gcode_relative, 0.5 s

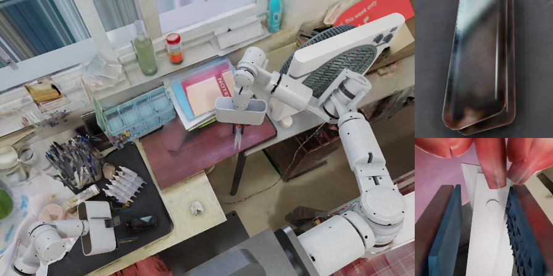R 452 -331 141, -6 -1 -100, -55 -83 4, 20. L 333 153 69, -11 -61 -79, -98 18 0, 93. Camera 62 -8 1217, 35 -18 -92, -45 -89 0

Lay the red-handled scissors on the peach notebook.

T1 G91 G1 X69.5 Y12.0 Z0.3 A3.4 B-7.2 C-15.2 S7.4
T2 G91 G1 X0.0 Y0.0 Z0.0 A0.0 B0.0 C0.0 S93.5
